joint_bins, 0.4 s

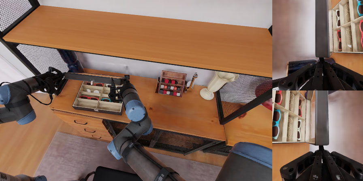R joints -33 -128 -90 5 62 -64, 660 82 232, 80 38 -47, 50 3 87, 0. L joints -66 -103 -130 16 53 102, 635 445 236, 84 -28 -47, -50 -4 -87, 0. Camera 217 -73 855, 52 10 -85, 19 -98 0

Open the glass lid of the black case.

129 132 119 133 127 129 1 134 131 122 127 123 133 0
